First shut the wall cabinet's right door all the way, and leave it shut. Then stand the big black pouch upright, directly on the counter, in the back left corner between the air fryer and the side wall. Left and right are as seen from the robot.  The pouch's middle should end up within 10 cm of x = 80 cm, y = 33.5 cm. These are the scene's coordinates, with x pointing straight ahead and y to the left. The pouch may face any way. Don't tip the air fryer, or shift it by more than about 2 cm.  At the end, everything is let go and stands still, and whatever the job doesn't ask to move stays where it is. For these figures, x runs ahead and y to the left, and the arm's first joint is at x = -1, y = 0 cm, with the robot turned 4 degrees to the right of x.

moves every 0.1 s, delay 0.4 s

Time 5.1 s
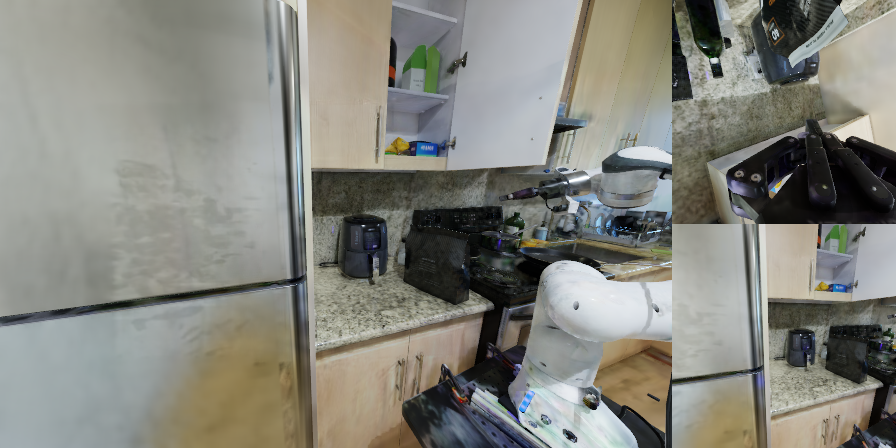C513 R668515455415526546449478417000e702541313

R497422522503494499500
R495432510501497497500
R495444501499499496500
R498465497498500496500
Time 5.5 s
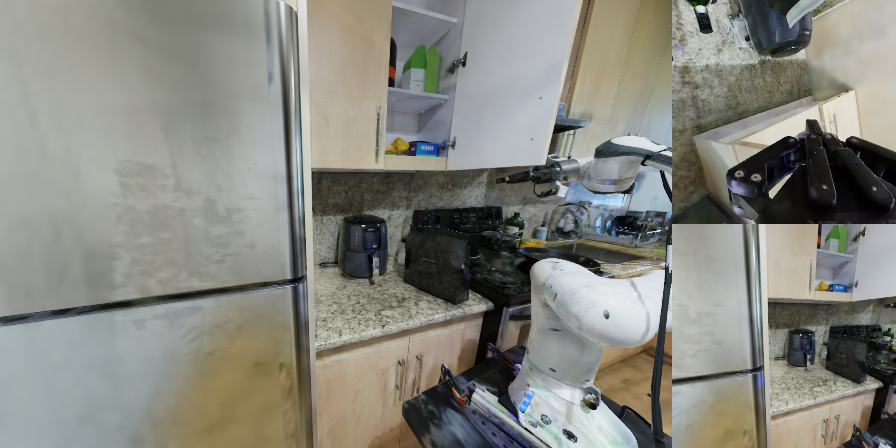C513 R670497466409517538459480411000e708536332

R501481497498500497500
R502491499
R502496499
R501497499
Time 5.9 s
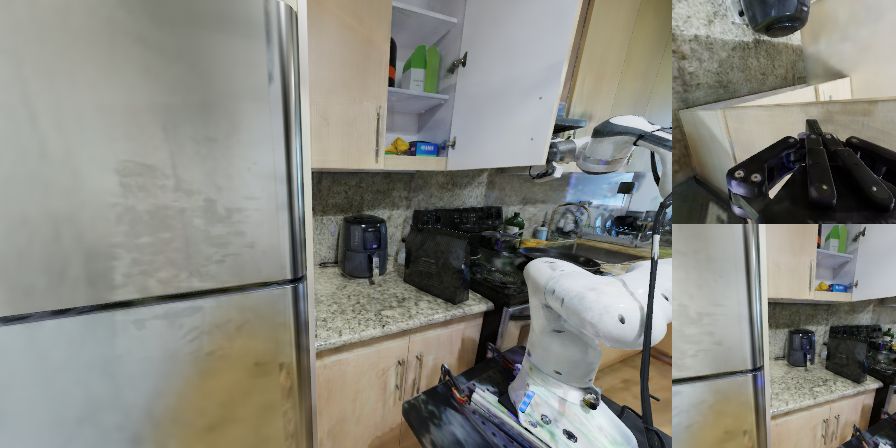C513 R668480468409517537461483410000e707530342

R501497499
R501497501
R500498502
R500499503
